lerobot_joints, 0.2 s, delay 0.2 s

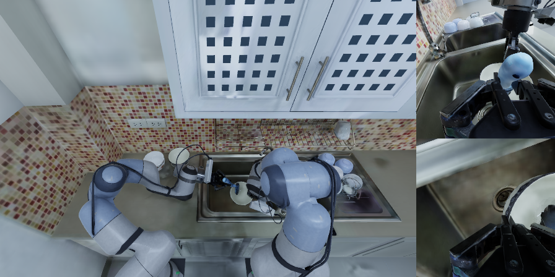R joints -1 15 7 -148 119 173 -97, 408 -253 -9, 33 17 -93, 26 93 26, 5. L joints -129 -62 112 -134 -42 158 -36, 453 -97 94, -7 -94 -34, -98 14 -17, 25. Camera -103 11 1077, 69 1 -72, 0 -100 -2
{"right_j1.pos": -1.4, "right_j2.pos": 15.2, "right_j3.pos": 6.7, "right_j4.pos": -147.8, "right_j5.pos": 119.4, "right_j6.pos": 172.9, "right_j7.pos": -96.7, "right_grip.pos": 5, "left_j1.pos": -128.7, "left_j2.pos": -61.6, "left_j3.pos": 112.0, "left_j4.pos": -134.0, "left_j5.pos": -42.3, "left_j6.pos": 157.9, "left_j7.pos": -36.2, "left_grip.pos": 28}

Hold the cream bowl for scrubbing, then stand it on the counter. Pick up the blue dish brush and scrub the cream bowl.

{"right_j1.pos": -1.2, "right_j2.pos": 15.3, "right_j3.pos": 6.7, "right_j4.pos": -148.1, "right_j5.pos": 119.1, "right_j6.pos": 172.9, "right_j7.pos": -96.6, "right_grip.pos": 0, "left_j1.pos": -131.1, "left_j2.pos": -61.7, "left_j3.pos": 112.0, "left_j4.pos": -134.2, "left_j5.pos": -42.7, "left_j6.pos": 159.6, "left_j7.pos": -36.8, "left_grip.pos": 0}
